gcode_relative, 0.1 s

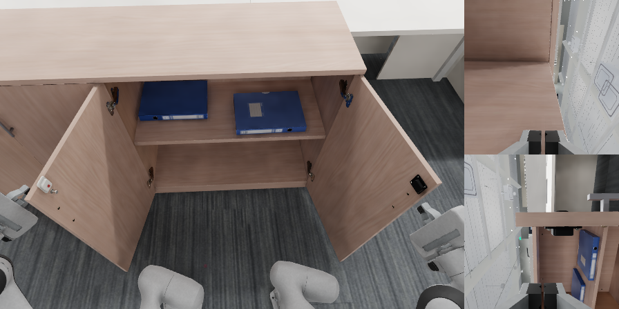R 79 -476 835, 96 27 0, 0 0 -100, 2. L 173 560 838, 82 -57 0, 0 1 100, 3. Camera -198 30 1542, 55 -2 -83, -4 -100 0

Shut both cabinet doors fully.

T1 G91 G1 X3.5 Y-23.6 Z0.8 A0.1 B-0.1 C1.9 S3.0
T2 G91 G1 X0.0 Y0.0 Z0.0 A0.0 B-0.1 C-0.1 S4.3
